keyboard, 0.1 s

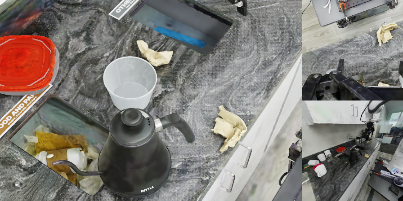R 198 624 639, 21 97 -8, -80 13 -58, 88. Camera 928, 0 83 56, 100 0 0

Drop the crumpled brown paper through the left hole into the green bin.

> a3 f16 s9 i1 e5 j1
